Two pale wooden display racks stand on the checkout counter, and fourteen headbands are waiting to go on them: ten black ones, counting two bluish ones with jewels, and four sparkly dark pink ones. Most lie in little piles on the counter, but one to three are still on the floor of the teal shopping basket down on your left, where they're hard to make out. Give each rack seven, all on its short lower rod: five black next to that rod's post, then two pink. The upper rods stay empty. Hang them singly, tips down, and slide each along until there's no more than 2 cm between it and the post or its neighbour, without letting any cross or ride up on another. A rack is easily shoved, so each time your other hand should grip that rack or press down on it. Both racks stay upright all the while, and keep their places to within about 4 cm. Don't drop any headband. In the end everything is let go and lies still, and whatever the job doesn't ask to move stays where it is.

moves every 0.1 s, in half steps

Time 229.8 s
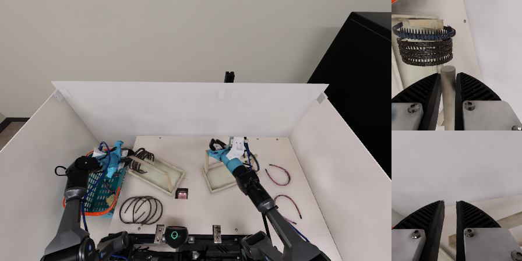C550 R530659363465532588586548517015 L428677355530571563531430564017

R583532482475530520500
R583534482475532520500
R580538483476530516500
R580540483474532515500
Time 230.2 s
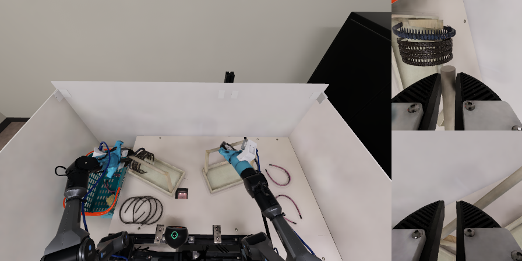C550 R542663359475540588579561494015 L428677355530571563531430564017

R580544483474532515500
R580544483473534519500
R582546484473534519500
R580546485474536522500
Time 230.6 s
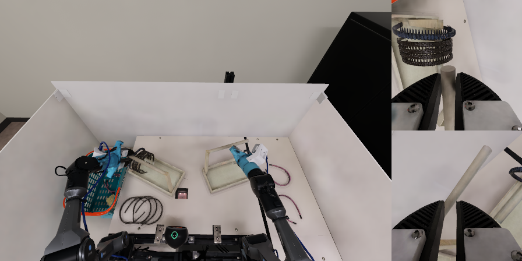C550 R555669356487551585568567470015 L428677355530571563531430564017

R575544485474536522500
R574542487475536520500
R574544487475536520500
R574550489474536522500
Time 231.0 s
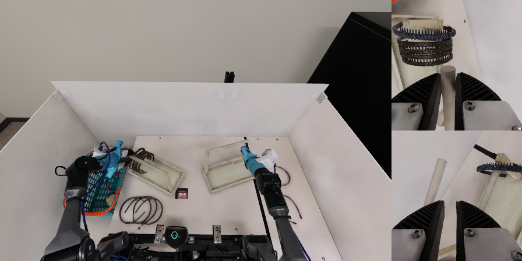C550 R566675353497561579550569448015 L428677355530571563531430564017

R572552488474536522500
R572554488474536522500
R570552487474536522500
R571552486474536522500
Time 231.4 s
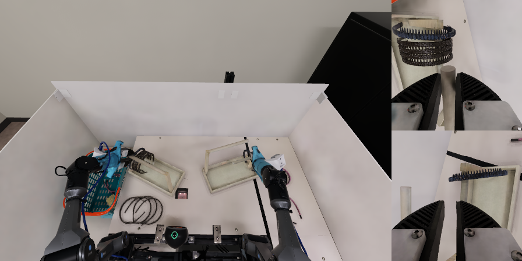C550 R577683351504572569528566430015 L428677355530571563531430564017

R571554486473534524500
R569554485473534524500
R567556484473534524500
R566558482473536524500
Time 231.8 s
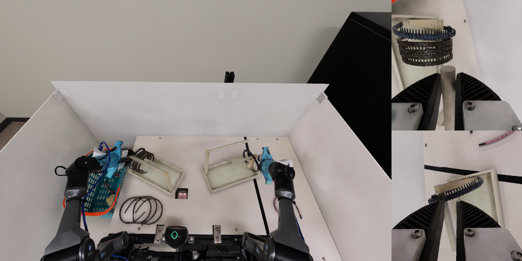C550 R588690349507581558504557418015 L428677355530571563531430564017

R566560482473536524500
R564562481472536525500
R564562481474534526500
R562564480474534526500
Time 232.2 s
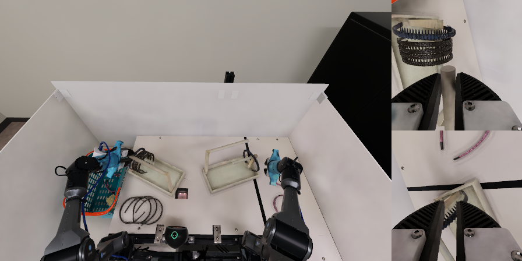C550 R598699346505589544479544413015 L428677355530571563531430564017

R560568479474534526500
R558570480474536526500
R556574480474536526500
R554574479473536528500
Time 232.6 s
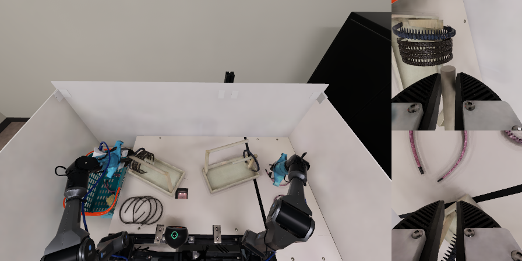C550 R607709345500595532455528415015 L428677355530571563531430564017

R535552482482522518500
R531548482484520517500
R528544483484520517500
R530546484484522517500
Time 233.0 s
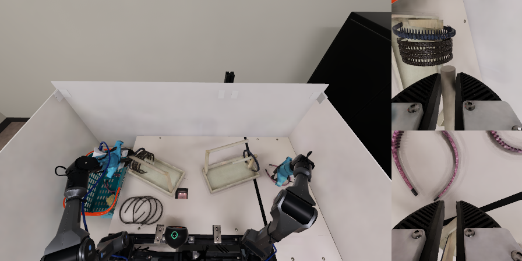C550 R613716344495597525443518420015 L428677355530571563531430564017

R519536484486514514500
R515532485488512513500
R515528485489510511500
R515526485489510511500
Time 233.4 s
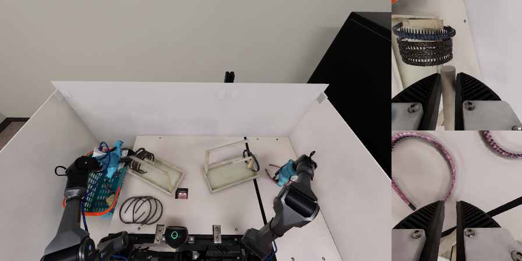C550 R616721343491597521437510423015 L428677355530571563531430564017

R512524486490510509500
R511522485493508508500
R511522485493508508500
R511522485492508510500
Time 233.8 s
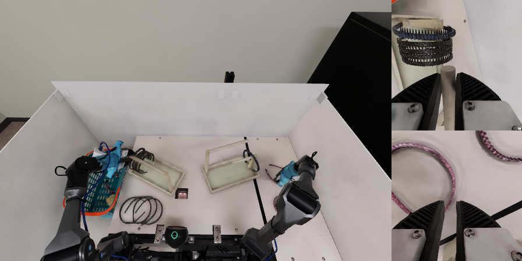C550 R618723343489598519433506426015 L428677355530571563531430564017

R508522486492508510500
R503516486493506506500
R501512487494502504500
R498508488494500504500
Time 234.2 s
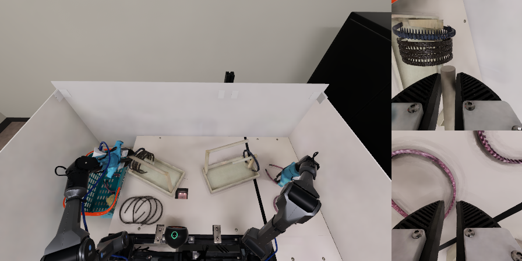C550 R618724343487598517430504428015 L428677355530571563531430564017

R498508488
R498508488
R498508488
R500506489
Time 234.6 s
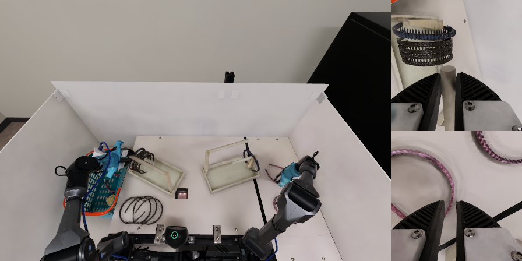C550 R618725342486598516430502428015 L428677355530571563531430564017

R501504492
R502502496
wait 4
R503518497501502498500
R506536496
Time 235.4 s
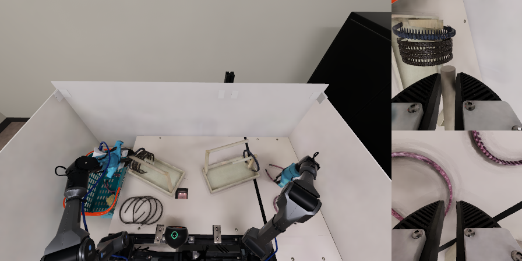C550 R618726341485598515430501429015 L428677355530571563531430564017

R506544496
R503544499
R500534500
R499526502
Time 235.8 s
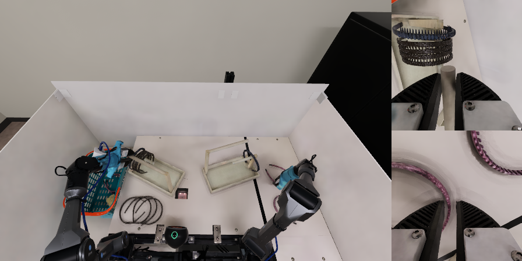C550 R619732340486598515429500429015 L428677355530571563531430564017

R499518502
R499512502
R497508501
R497506501
R497506501
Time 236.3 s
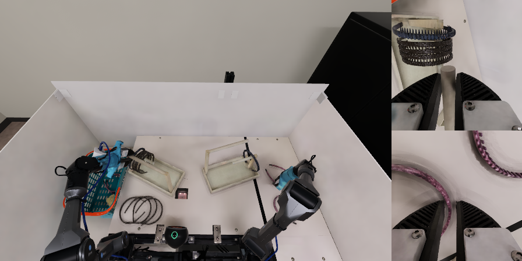C550 R619733340486598515430501429015 L428677355530571563531430564017

R497506501
R497504501500500500486
R497502501500500500486
hold
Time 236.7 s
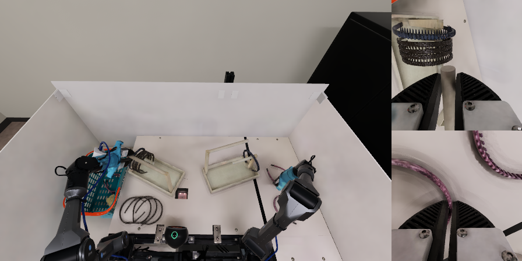C550 R619733340486598515430501429005 L428677355530571563531430564017

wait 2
R497494501
R498488499
R498480499
R500470500
R502460501
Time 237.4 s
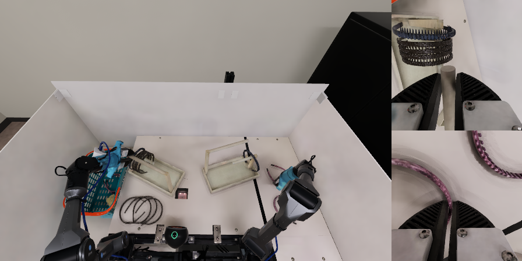C550 R619732340486598515430501429005 L428677355530571563531430564017

R502450501
R503442503
R503436503
R502450501
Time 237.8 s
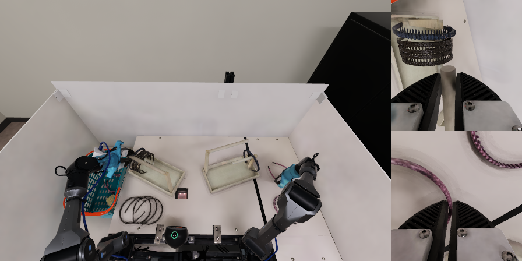C550 R618726341486598516430501429005 L428677355530571563531430564017

R503466499
R503480497
R505484498
R504484500
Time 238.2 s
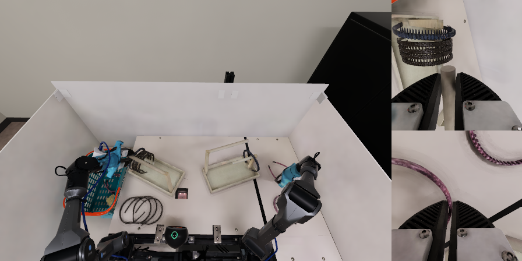C550 R618724341485598515430501429005 L428677355530571563531430564017

R504486500
R504490500
R503494499
hold
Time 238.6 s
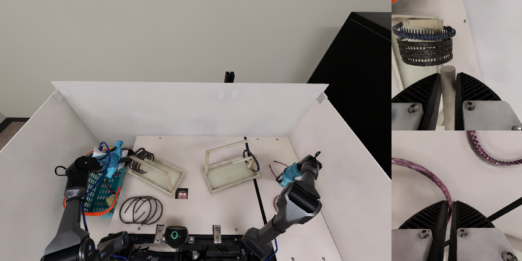C550 R619722341486598515430501429005 L428677355530571563531430564017

hold
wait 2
R489476500506494496496
R479450498513486490496
R464424494519478484496
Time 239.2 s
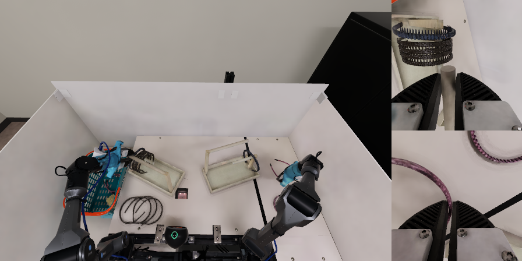C550 R618717340490598519432507427005 L428677355530571563531430564017

R451412493523470481496
R444408494525468480496
R441406497526466478496
R433412501526464478496
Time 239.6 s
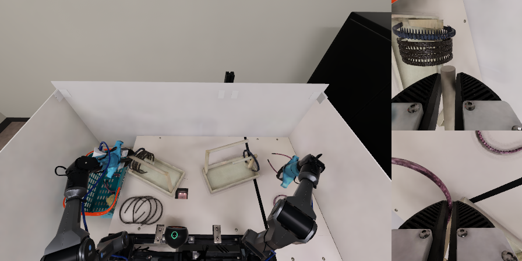C550 R610700339499595532448526419005 L428677355530571563531430564017

R428418501526464478496
R424426506524464479496
R424432512524464479496
R420438517524464479496
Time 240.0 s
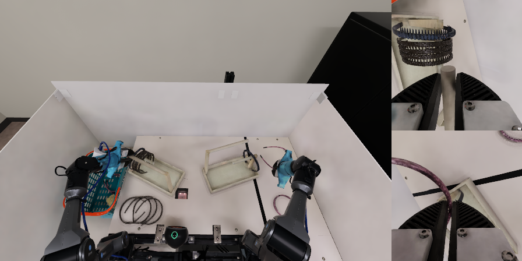C550 R598686339503590544469543415005 L428677355530571563531430564017

R418444521524464478496
R418448525524462478496
R422452527525462476496
R426458528524464478496
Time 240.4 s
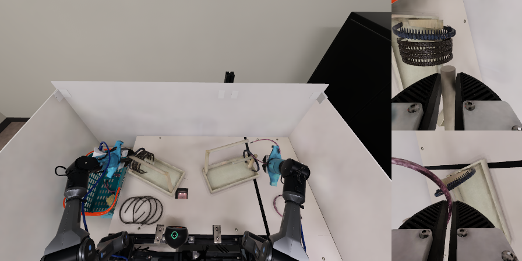C550 R584677342502582557493557418005 L428677355530571563531430564017

R428462529524466478496
R450474523518476483496
R449476525518476483496
R443474529520472482496
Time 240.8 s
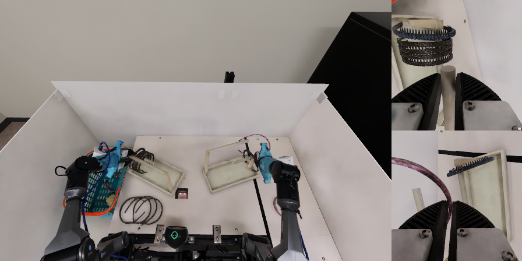C550 R574672345499576565512564424005 L428677355530571563531430564017

R453480526517478485496
R447478528518476483496
R440476532520472482496
R450480527517478485496
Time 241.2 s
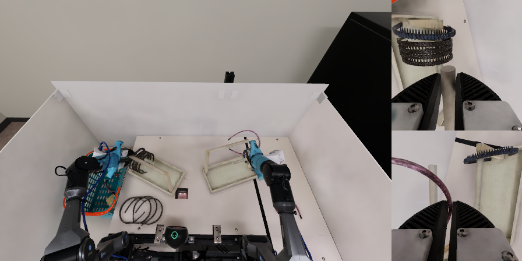C550 R565668349496571571529569433005 L428677355530571563531430564017

R447480530519476486496
R437478533519474484496
R445482529517476485496
R441484532517476485496
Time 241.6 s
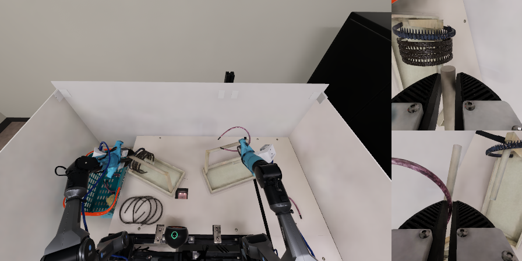C550 R556664352491565576543571444005 L428677355530571563531430564017

R434484536520472482496
R441488534517476485496
R436486534518476483496
R427488535518472482496
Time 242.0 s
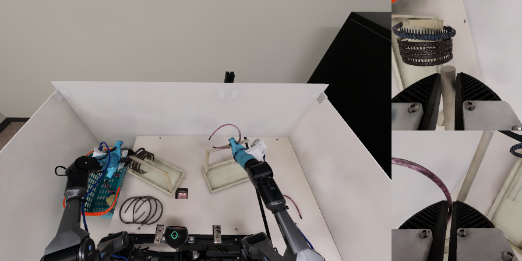C550 R547662356485559579556571457005 L428677355530571563531430564017

R437488533517476485496
R432484535519474484496
R423482535523472481496
R435484532519476484496
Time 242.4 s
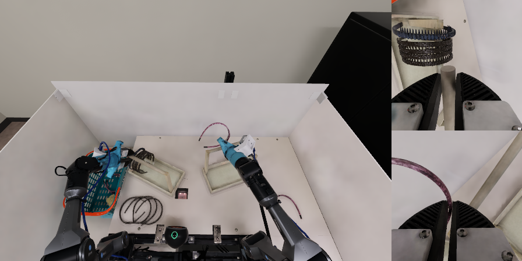C550 R536661360479554581567568471005 L428677355530571563531430564017

R431484532520474482496
R422486533523470481496
R432488528520474482496
R428490529522472483496
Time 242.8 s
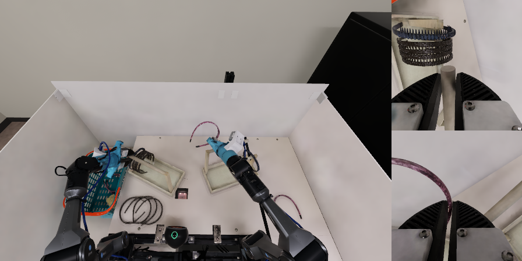C550 R527660364473550583576564486005 L428677355530571563531430564017

R419490530524470479496
R432492524520474482496
R426494524520472482496
R418496525523468481496
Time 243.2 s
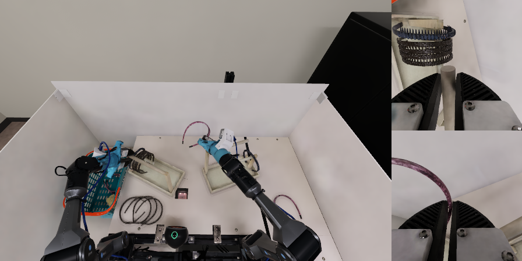C550 R517660368467545583582557502005 L428677355530571563531430564017

R434496518519474486496
R429498516521472485496
R422500516524470484496
R409504517527464481496
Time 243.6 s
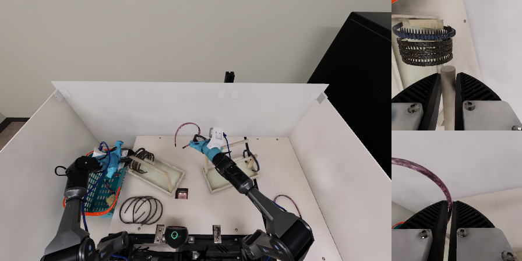C550 R507661371459541581585548519005 L428677355530571563531430564017

R404510517529462482496
R406516513529462482496
R409520512530462484496
R413530508530462484496
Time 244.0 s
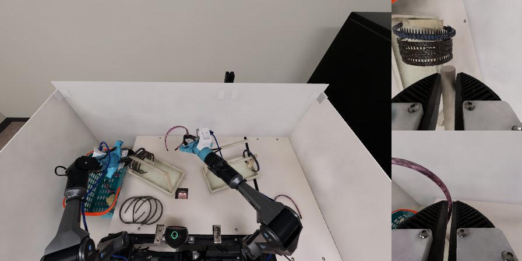C550 R494664374447534578584536541005 L428677355530571563531430564017

R416540505530462484496
R425556499528464483496
R432570496526464485496
R452556496518476492496
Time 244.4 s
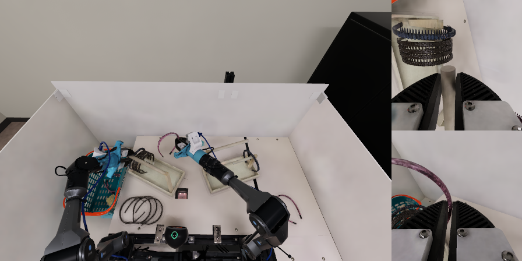C550 R482672375436530571577521561005 L428677355530571563531430564017

R459558490515476495496
R461564489517474494496
R462568487517474494496
R463578485517474494496
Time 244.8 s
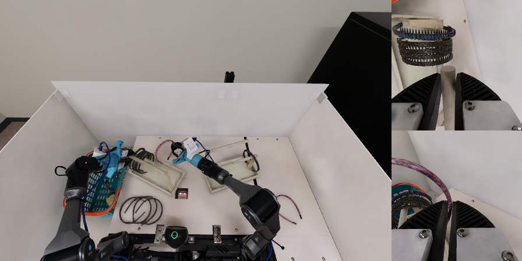C550 R476682374428527564569513571005 L428677355530571563531430564017

R462580482517474494496
R463580480519472497496
R474556485514480497496
R474552485513480499496
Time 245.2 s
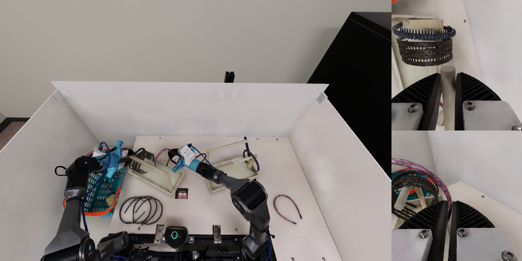C550 R471694372421526556559505581005 L428677355530571563531430564017

R472548484513482501496
R469548485513482501496
R473542487510484502496
R475532488510486502496
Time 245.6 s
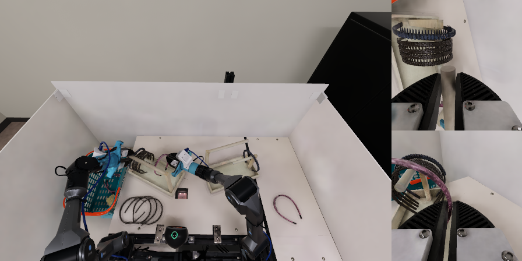C550 R467703370417525550552501585005 L428677355530571563531430564017

R476520490509488504496
R479510494509490504496
R483506495509492506496
R483506495509492506496
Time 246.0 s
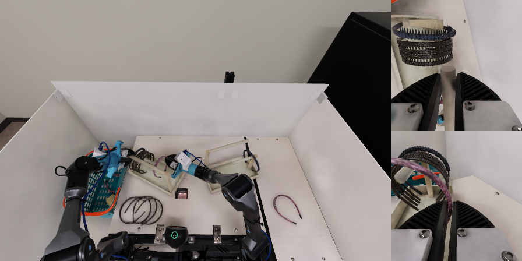C550 R465707369415524548549499587005 L428677355530571563531430564017

R483506495509492506496
R483506493507492505496
R483504493507492505496
R485500494507494505496
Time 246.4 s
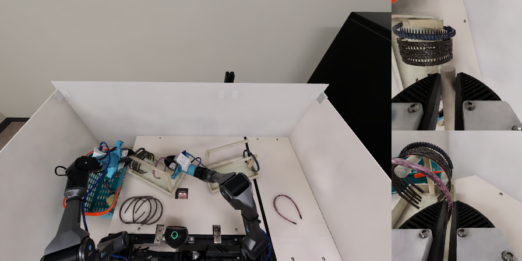C550 R463709369414523546546497589005 L428677355530571563531430564017

R490496494505496504496
R491494494505496504496
R493492495505498504496
R493492495505498504496
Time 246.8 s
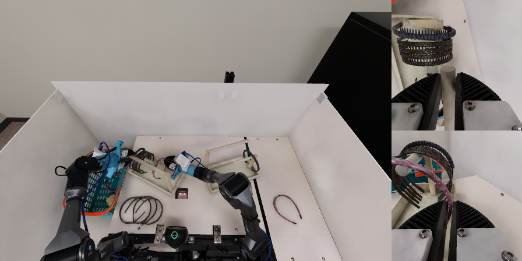C550 R462709369414523545546496589005 L428677355530571563531430564017

R493492495502498505496
R494494498
hold
hold
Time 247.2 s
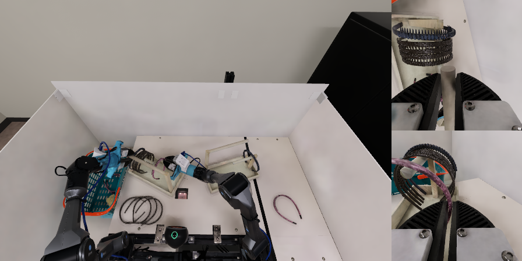C550 R462708368413521545545496589005 L428677355530571563531430564017

hold
hold
hold
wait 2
R492500503503504497496
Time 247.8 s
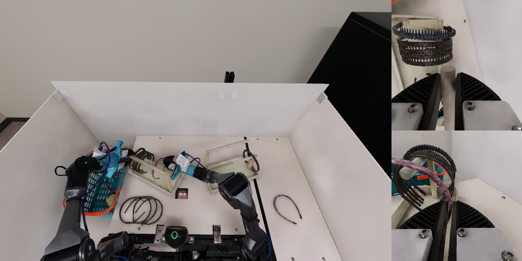C550 R461708368413521545545496589005 L428677355530571563531430564017

R483500506505510493496
R476502512505508493496
R474506515502506494496
R477510519500504496496
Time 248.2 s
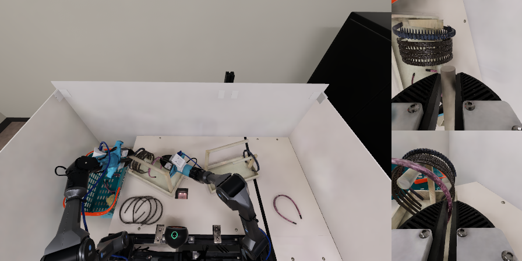C550 R457707370415520548548494588005 L428677355530571563531430564017

R477514519
R478514517
R479514515
R481512514
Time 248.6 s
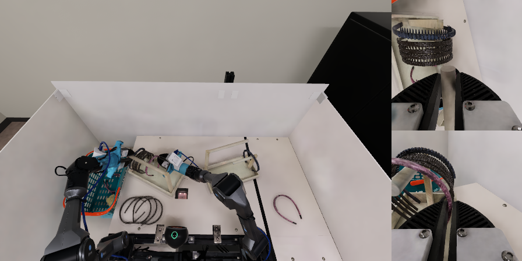C550 R453708372415520549548493587005 L428677355530571563531430564017

R482512512
R485510511
R487508510
R487510510
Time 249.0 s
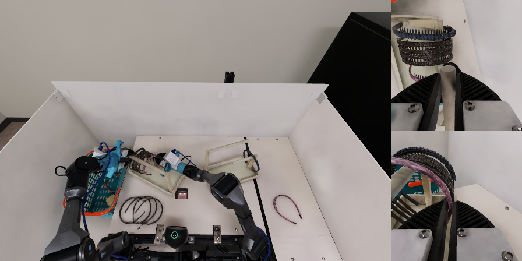C550 R449708374415520549548492587005 L428677355530571563531430564017

R489510511
R490512509
R493514508
R493514506
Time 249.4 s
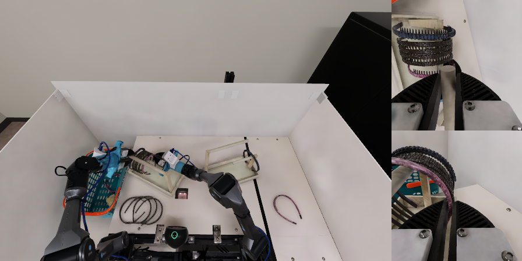C550 R447709375415520549548492587005 L428677355530571563531430564017

R493512506
R493510506
R495510507
R495508507
